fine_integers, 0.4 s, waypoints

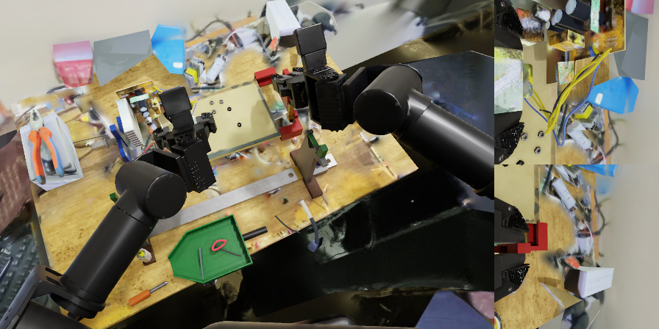R 657 -177 140, 76 8 -64, 13 -99 3, 12. L 619 84 81, 76 10 -64, 14 -99 2, 65. Camera 157 24 823, 40 -9 -91, -21 -98 0
65715,-17739,13954,-28159,-2054,-13226,1212,61890,8374,8073,-28017,-2106,-13076,6527

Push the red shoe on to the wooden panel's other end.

65380,-16179,13902,-27913,-2165,-13055,0,61939,8400,8136,-28044,-2140,-13104,2469
